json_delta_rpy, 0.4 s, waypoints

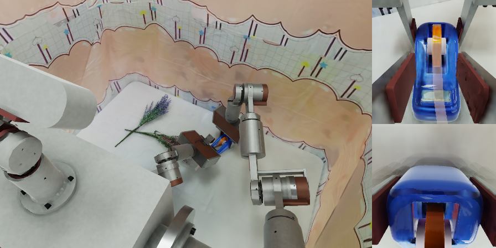R 565 -120 19, 1 -1 -100, -40 -92 0, 54. L 502 -89 60, 75 -34 -57, -41 -91 -1, 33. Camera -35 -224 920, 54 27 -80, 45 -89 0

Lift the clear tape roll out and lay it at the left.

{"right": {"grip": 0.15}, "left": {"position": {"x": 26.3, "y": -15.4, "z": -9.3}, "rotation": {"roll": -0.1, "pitch": -0.1, "yaw": -0.3}, "grip": 0.39}}
